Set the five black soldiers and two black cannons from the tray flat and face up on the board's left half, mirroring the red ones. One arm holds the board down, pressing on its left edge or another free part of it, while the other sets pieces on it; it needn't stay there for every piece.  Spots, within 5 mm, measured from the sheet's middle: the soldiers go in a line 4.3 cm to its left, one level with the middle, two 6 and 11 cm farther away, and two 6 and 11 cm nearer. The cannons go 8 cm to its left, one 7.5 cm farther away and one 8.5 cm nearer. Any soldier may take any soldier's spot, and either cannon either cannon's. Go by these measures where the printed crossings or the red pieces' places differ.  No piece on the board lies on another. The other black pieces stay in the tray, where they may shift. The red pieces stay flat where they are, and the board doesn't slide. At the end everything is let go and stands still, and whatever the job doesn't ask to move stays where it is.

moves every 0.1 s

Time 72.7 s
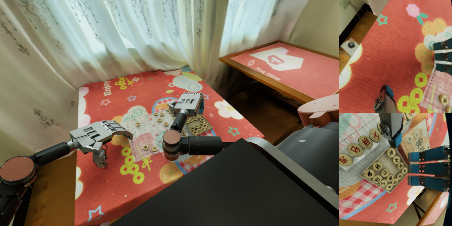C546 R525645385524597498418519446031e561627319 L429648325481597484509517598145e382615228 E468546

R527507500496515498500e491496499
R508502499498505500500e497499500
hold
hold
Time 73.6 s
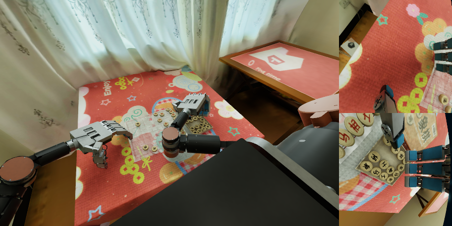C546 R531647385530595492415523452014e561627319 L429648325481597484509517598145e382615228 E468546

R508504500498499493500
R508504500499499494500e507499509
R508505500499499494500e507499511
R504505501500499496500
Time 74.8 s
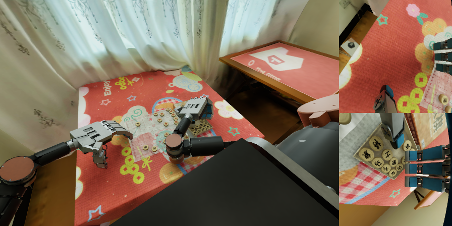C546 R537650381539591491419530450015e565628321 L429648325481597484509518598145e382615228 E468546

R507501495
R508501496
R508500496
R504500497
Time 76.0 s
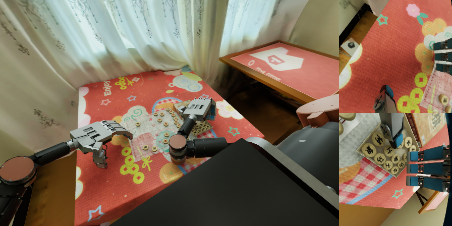C546 R538649379532595493416525451023e568630321 L429648325481597484509518598145e382615228 E468546

R497501499502500503500
R496500499502501505500
R497500499501501505500
R497501499501500504500
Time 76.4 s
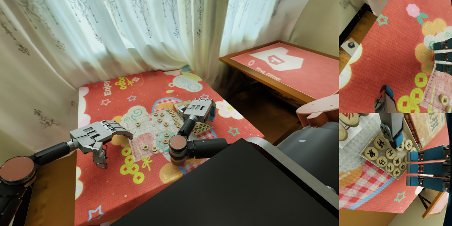C546 R537649378526596495414521453023e568630320 L429648325481597484509518598145e382615228 E468546

R497501499502500504500
R498500499501501503500
R498500500501501503500
R497500500501500503500
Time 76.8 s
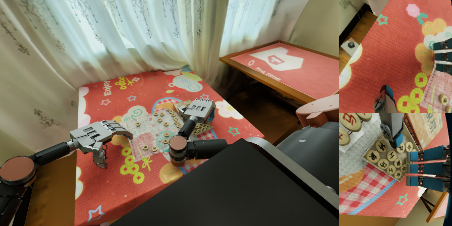C546 R536649378520598497413517454023e568630319 L429648325481597484509518598145e382615228 E468546

R498501499501500502500
R498501499501500503500
R498500499501500503500
R498500500501501503500
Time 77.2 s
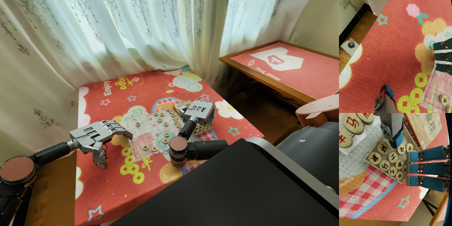C546 R535650378516599499412513454023e568631319 L429648325481597484509518598145e382615228 E468546

hold
R499499500
R499497500
R500497500
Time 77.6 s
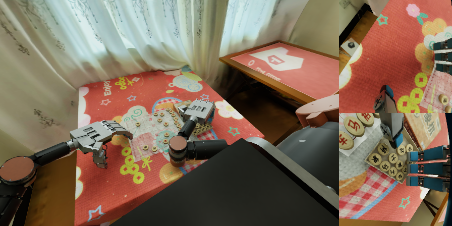C546 R534649378515599499412513455023e568631319 L429648325481597484509518598145e382615228 E468546

hold
hold
hold
R501503501501499501500
R502506502501498501500
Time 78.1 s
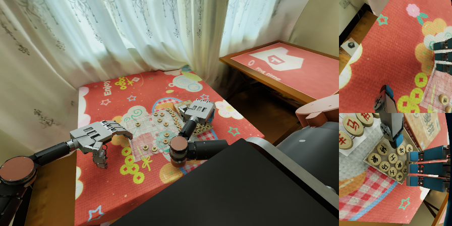C546 R534650378514599500412512454023e569631318 L429648325481597484509518598145e382615228 E468546

R502506503500498500500
R502506503500498500500
R501506501
R501505500
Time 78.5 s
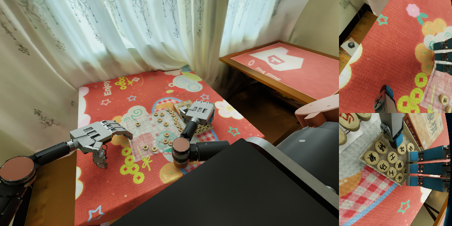C546 R535652379514599500413512452023e571632318 L429648325481597484509518598145e382615228 E468546

R501503500
R501502501
R501502501
hold
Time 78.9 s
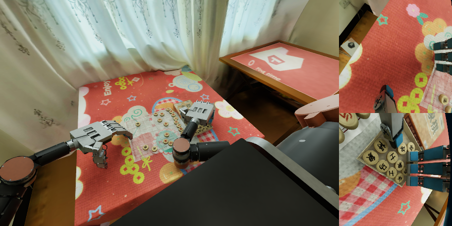C546 R535653379514599501413512452023e572632318 L429648325481597484509518598145e382615228 E468546

R500501500500500500489
R500500500500500500489
hold
hold
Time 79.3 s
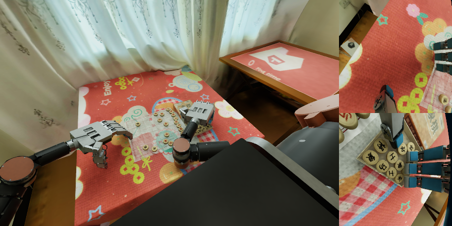C546 R535653379514599501413512452015e572632318 L429648325481597484509518598145e382615228 E468546

hold
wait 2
R500499499
R500497499
R500492500
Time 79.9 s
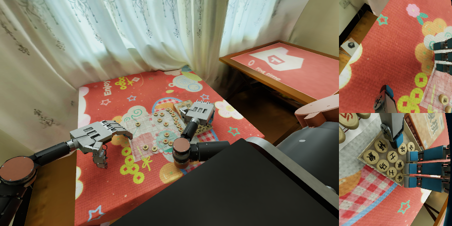C546 R535652379514599500413512452015e572632318 L429648325481597484509518598145e382615228 E468546

R500489500
R500489500
R500488500
R500488501
